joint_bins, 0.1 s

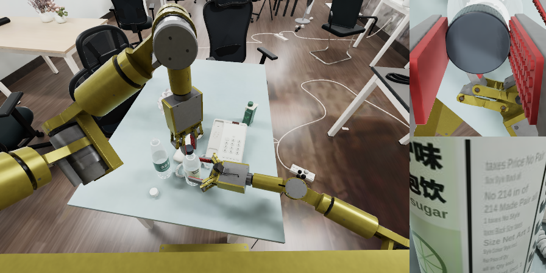R joints -86 73 -144 97 -107 18 -62, 405 39 97, 34 91 -22, 94 -34 0, 82. L joints -154 -114 147 -77 -51 122 -120, 405 50 228, -1 -1 -100, 61 -79 0, 30. Torso joints 187. Base. Head 0 50. Camera 63 2 685, 65 -1 -76, -1 -100 0

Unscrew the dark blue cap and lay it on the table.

128 128 128 131 128 128 129 254 128 130 129 124 125 129 140 0 128 128 128 128 128 128
